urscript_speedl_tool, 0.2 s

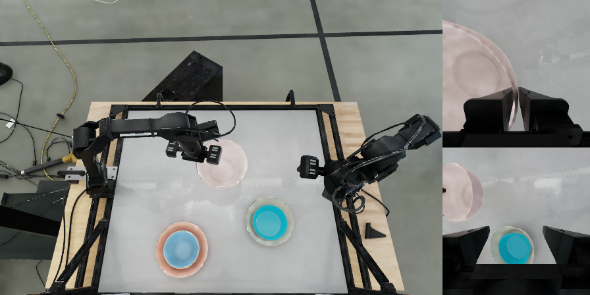R 268 763 271, -42 86 28, 90 43 1, 78. L -89 880 353, 14 99 -4, -96 14 23, 6. Camera 1008, -1 91 42, 100 1 0

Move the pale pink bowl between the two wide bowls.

speedl(in_tool([0.000, 0.000, 0.000, 0.00, 0.00, 0.00]), a=5) # right
rq_move(2) # right
speedl(in_tool([0.144, -0.058, 0.053, 0.00, 0.05, 0.38]), a=5) # left
rq_move(255) # left
